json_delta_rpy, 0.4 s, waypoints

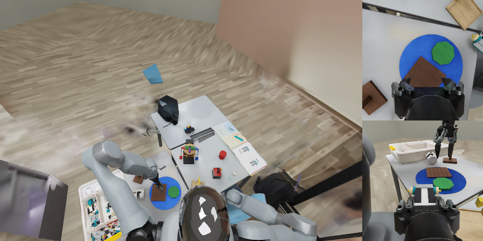R 236 -9 55, -2 88 -47, 100 2 -1, 52. L 326 223 91, -4 -12 -99, -76 -64 11, 82. Camera -56 63 1292, 64 2 -77, 5 -100 1

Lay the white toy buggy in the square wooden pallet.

{"right": {"position": {"x": 30.3, "y": -24.4, "z": -8.8}, "rotation": {"roll": -1.4, "pitch": -0.4, "yaw": -5.5}, "grip": 0.11}, "left": {"position": {"x": -6.8, "y": 12.3, "z": -4.4}, "rotation": {"roll": 2.9, "pitch": 0.5, "yaw": -2.5}, "grip": 0.83}}
